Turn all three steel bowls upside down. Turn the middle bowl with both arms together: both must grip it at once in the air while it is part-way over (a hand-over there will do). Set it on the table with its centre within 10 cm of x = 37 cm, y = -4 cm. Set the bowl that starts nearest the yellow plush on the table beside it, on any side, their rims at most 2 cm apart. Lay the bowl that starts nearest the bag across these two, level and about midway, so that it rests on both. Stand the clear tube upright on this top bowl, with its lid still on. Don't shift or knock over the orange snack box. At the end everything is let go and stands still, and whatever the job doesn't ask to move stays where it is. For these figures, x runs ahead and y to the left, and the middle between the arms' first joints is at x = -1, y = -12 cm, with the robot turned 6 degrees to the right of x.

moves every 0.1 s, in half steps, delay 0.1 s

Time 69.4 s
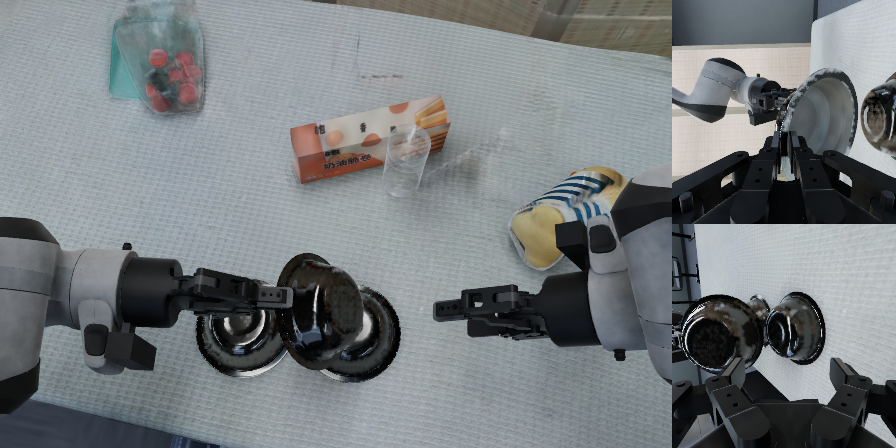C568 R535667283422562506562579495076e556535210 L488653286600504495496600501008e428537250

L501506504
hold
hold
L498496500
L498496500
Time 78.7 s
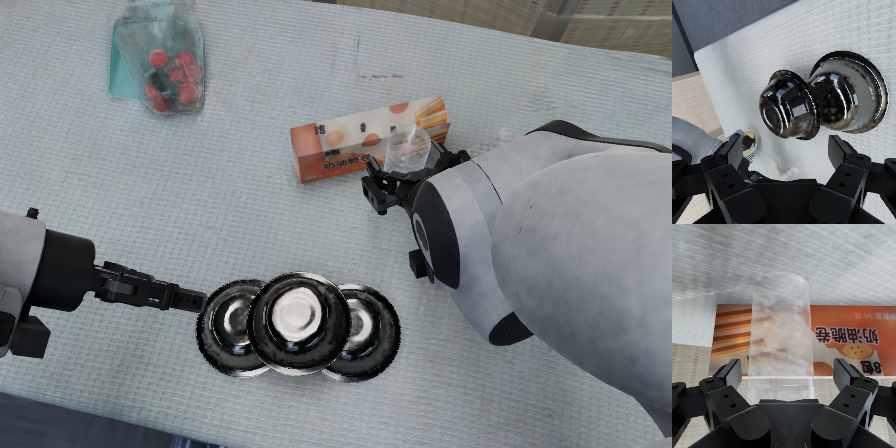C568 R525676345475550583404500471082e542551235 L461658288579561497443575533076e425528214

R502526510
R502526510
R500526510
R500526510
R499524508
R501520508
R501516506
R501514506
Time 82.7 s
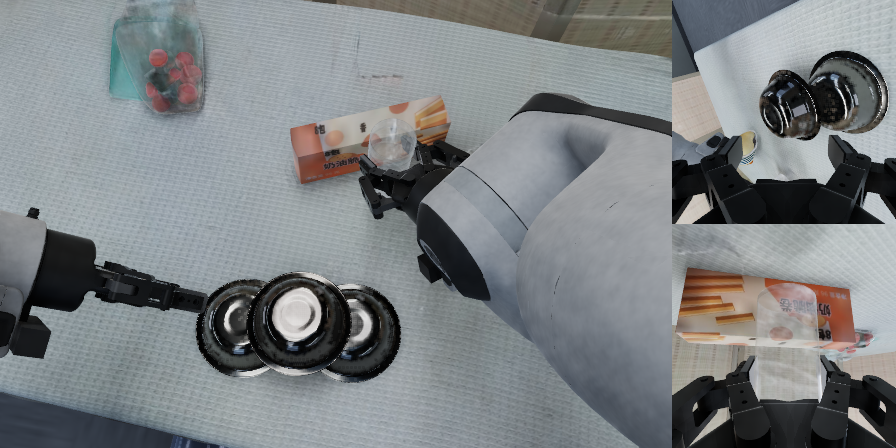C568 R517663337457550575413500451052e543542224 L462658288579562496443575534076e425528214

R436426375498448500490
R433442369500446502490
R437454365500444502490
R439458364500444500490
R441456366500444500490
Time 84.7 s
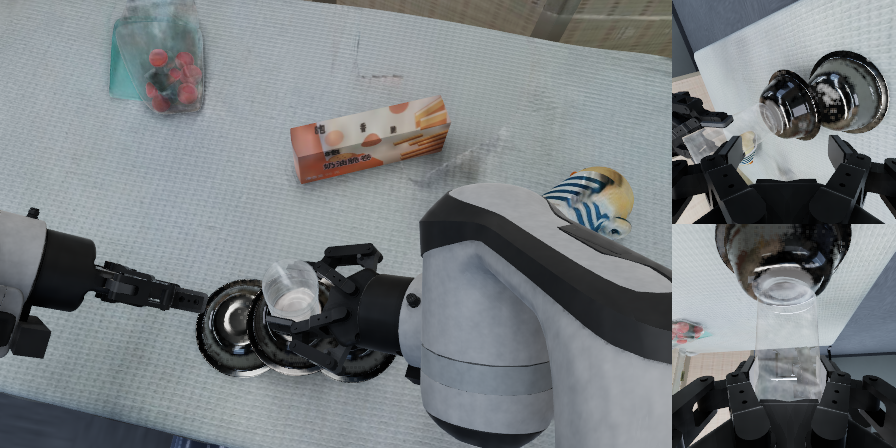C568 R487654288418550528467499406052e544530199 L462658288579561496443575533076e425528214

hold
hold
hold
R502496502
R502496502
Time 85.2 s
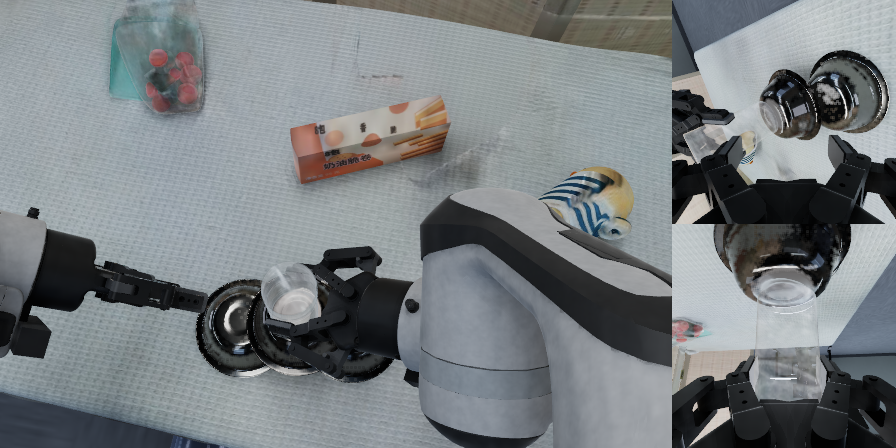C568 R487655287418550528467500406052e544530199 L462658288579561497443575533076e425528214

R502496502
R503498504
R503498504
R503500508
R504502510
R504506512
R502510512
R502514512
R500518512
R500518512
R500518512
R500516512
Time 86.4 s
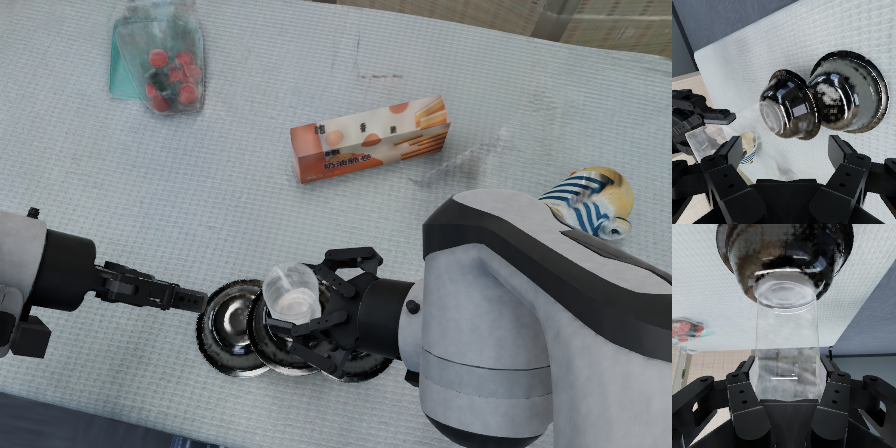C568 R487655287418550529467500406052e544531199 L462658288579561497443575533076e425528214

R500512512
R500510514500500500533
R498508514500500500533
R498508514498500500533
R498508514498500500526
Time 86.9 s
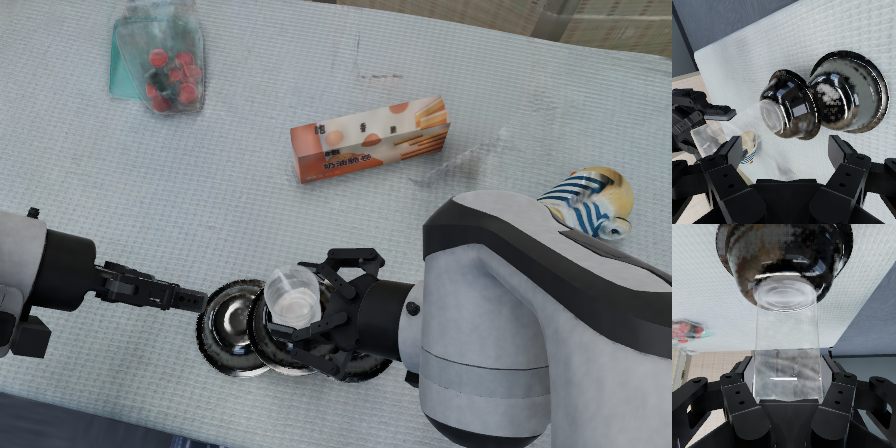C568 R488656287418550529467500406072e544531200 L462658288579561497443575533076e425528214

R498510512498500500513
R498510512
R500510512
R500510512
R500510512
R500510512
R500510512
R498510512
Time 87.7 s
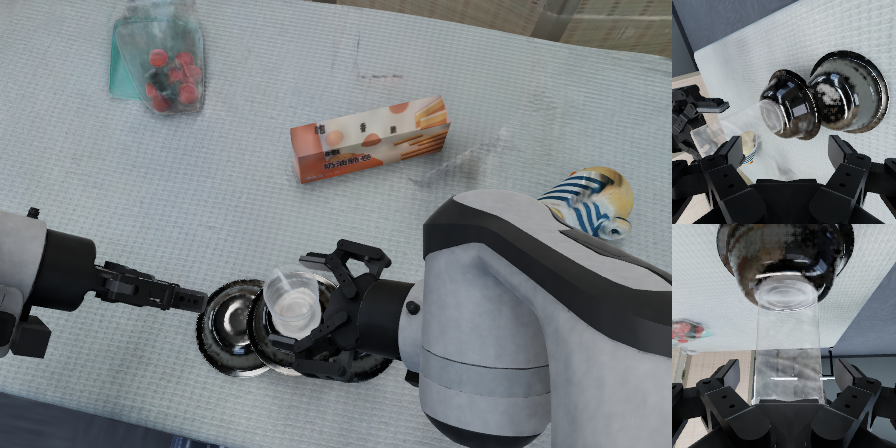C568 R488656288418550529467500406085e544531200 L462658288579561497443575533076e425528214

R498508511
R497506507
hold
R504500497
R510496496
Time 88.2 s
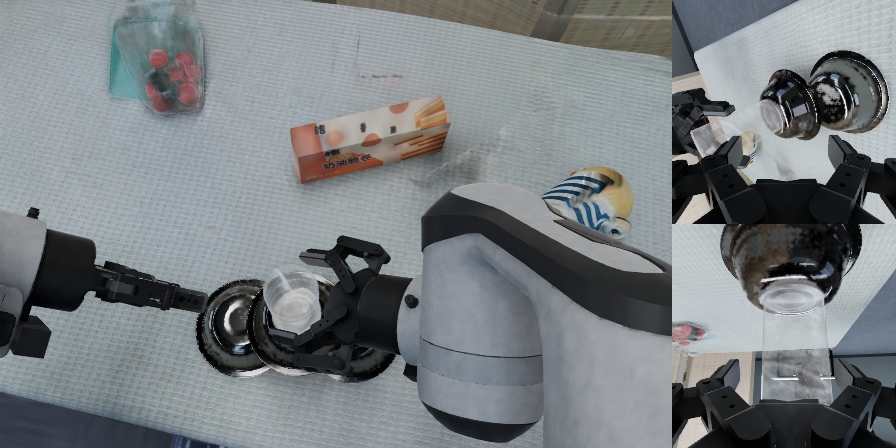C568 R487657289418550529466499406085e544531202 L462658288579561497443575533076e425528214

R525494490
R538492483
R558488472
R575484461
R591466452
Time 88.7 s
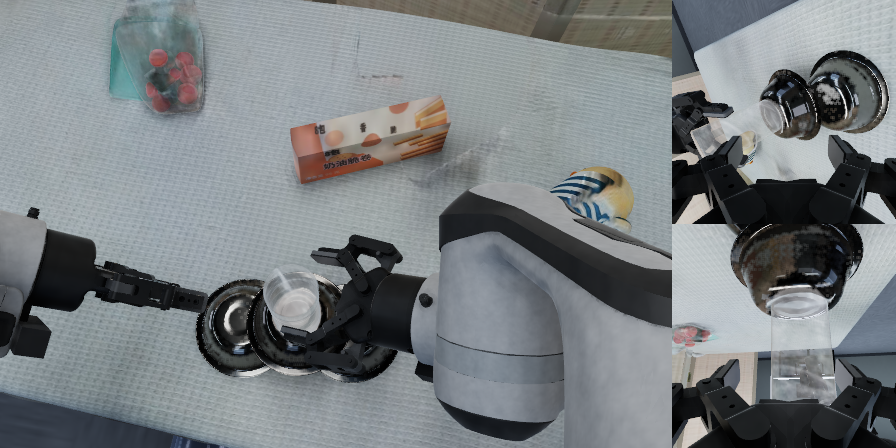C568 R492658289418550529466499406085e545531202 L462658288579561497443575533076e425528214

R601448447
R600430443
R593418440
R572424445
R550434449
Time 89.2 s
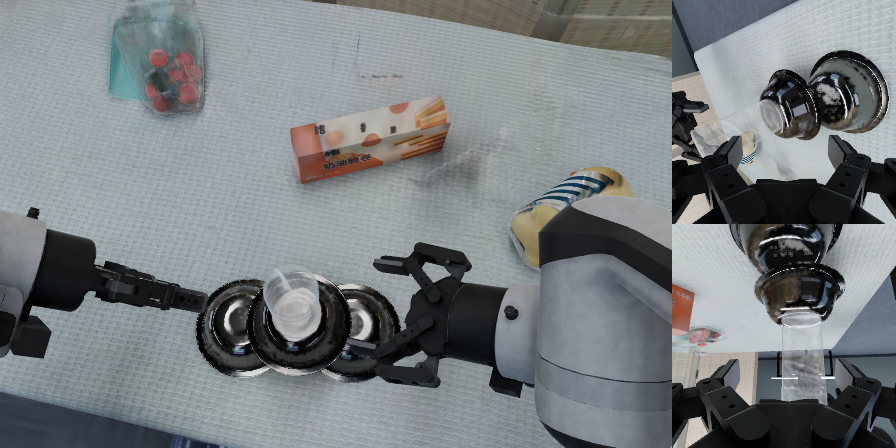C568 R510653285418550529467500406085e550529195 L462658288579561497443575533076e425528214

R525454457
R508470462
R501482467
R499486470
R499486472
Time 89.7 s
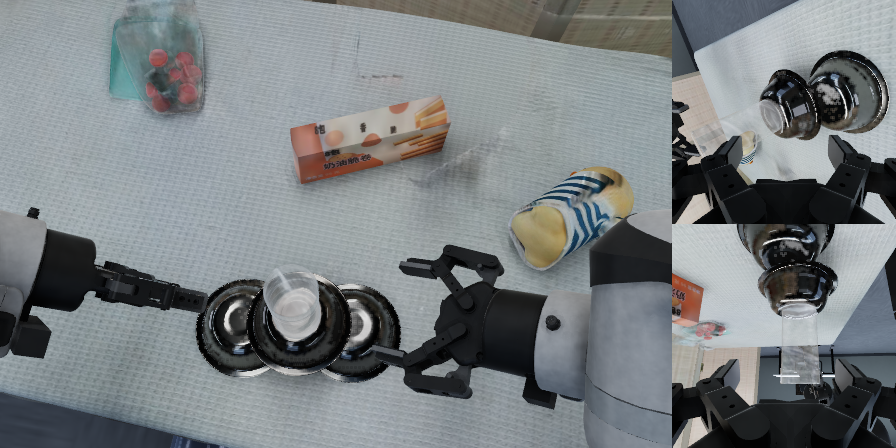C568 R515648283418549530466501406085e551528186 L462658288579561497443575533076e425528214

R500486474
R500484474
R500484474
R500484474
R500484476
R500484476
R500484478
R501484482
R501484482
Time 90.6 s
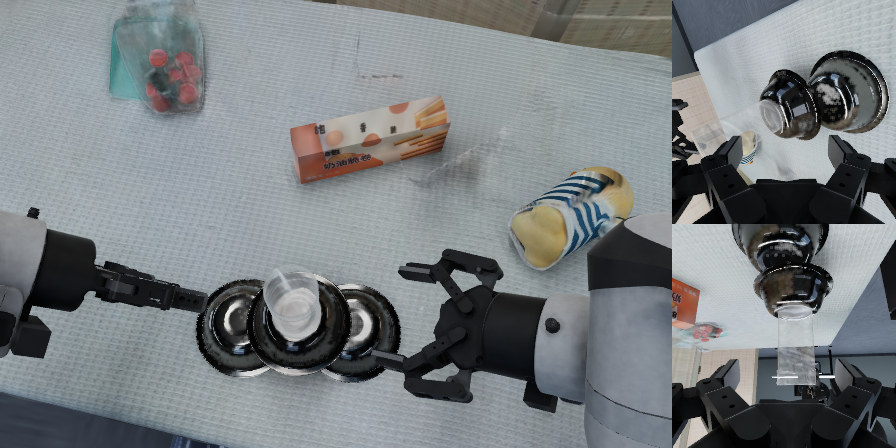C568 R514648281418550529467500406085e551528185 L462658288579561497443575533076e425528214

R501484484
R501484484
R501484484
R501484484
R501482484
R500484486
R498486490
R497492492
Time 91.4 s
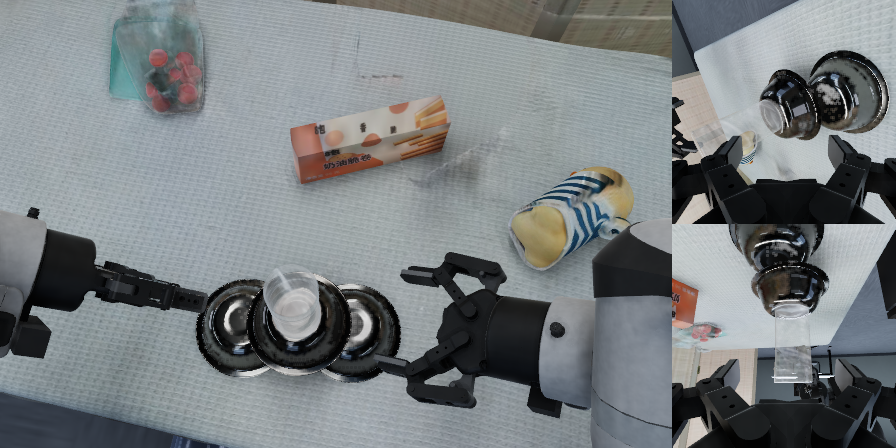C568 R515646280418550529467500406085e551528183 L462658288579561497443575533076e425528214

R497496494
R497498496
R497498496
R497498496
hold
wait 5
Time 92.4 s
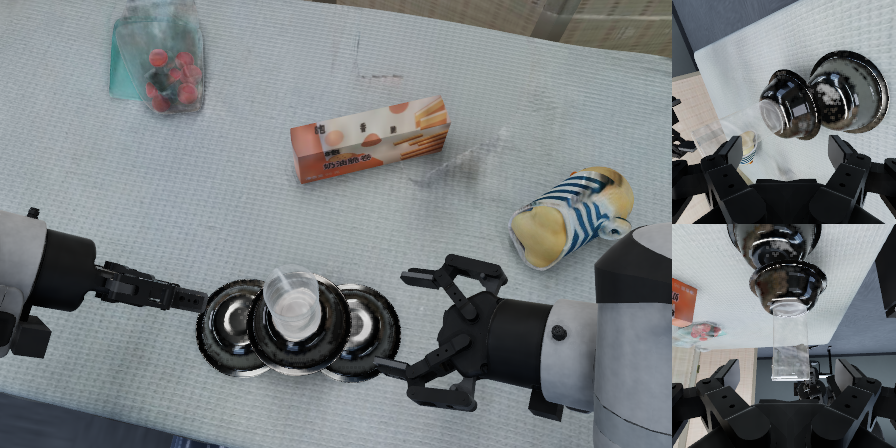C568 R515646279418550528467499406085e551528182 L462658288579561497443575533076e425528214

hold
hold
hold
hold
hold
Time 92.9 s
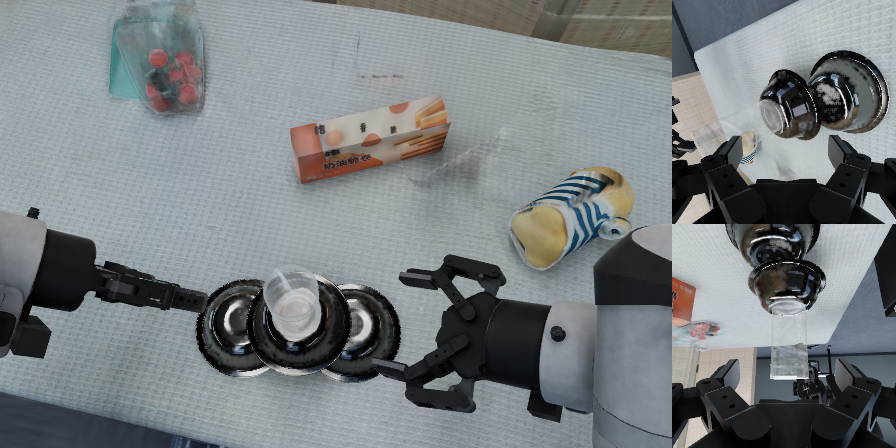C568 R514646279418550528467499406085e551528181 L462658288579561497443575533076e425528214

done
